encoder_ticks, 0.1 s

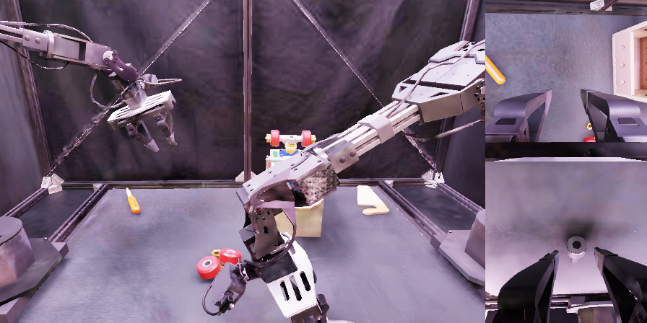R joints 14 37 -10 4 87 8, -106 -80 29, 2 -43 -90, 100 6 0, 36. L joints 45 -17 32 -2 46 -39, 245 202 196, 32 -38 -87, -15 -92 35, 35. Camera -467 43 409, 94 -4 -34, -4 -100 0
2208,2471,1937,2098,3041,2144,36,2560,1854,2407,2023,2571,1599,35

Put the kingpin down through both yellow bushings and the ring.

2209,2467,1967,2098,3016,2142,36,2560,1854,2407,2023,2571,1599,34
